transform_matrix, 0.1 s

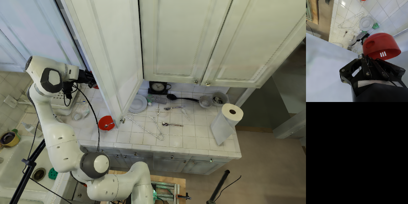R 482 301 594, 41 -56 -72, 82 57 2, 4. Camera -102 -74 1291, 56 6 -82, 11 -99 0
matrix: -0.397 0.820 0.412 0.482 0.595 0.572 -0.564 0.301 -0.698 0.022 -0.715 0.594; gripper: 0.004

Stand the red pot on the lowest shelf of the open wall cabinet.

matrix: -0.454 0.791 0.411 0.487 0.588 0.612 -0.529 0.310 -0.670 0.001 -0.743 0.597; gripper: 0.000
